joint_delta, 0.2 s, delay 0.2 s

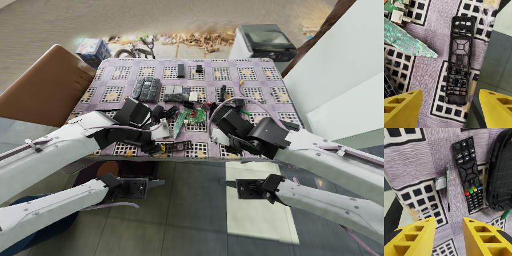R joints 45 74 49 -54 16 -33, 198 -172 91, 32 -6 -94, 92 -21 33, 30. L joints -31 72 46 -46 17 41, 196 138 94, 11 -39 -91, -96 -26 0, 66. Camera 47 -4 555, 42 1 -91, 0 -100 -1

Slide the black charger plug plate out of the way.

R493517475542507482498 L479525496522522529499
